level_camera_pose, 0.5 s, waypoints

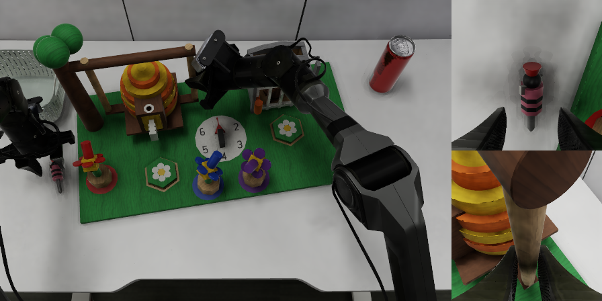R -65 758 501, -76 58 29, 36 0 93, 15. L -360 842 344, 7 98 -18, 96 -2 30, 39. Camera 889, 0 91 41, 100 0 0
R484689375424558529536500593015 L410710336507598482596498530039

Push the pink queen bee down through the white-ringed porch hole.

R484689375424558529536500593000 L410719335507598482596499530040
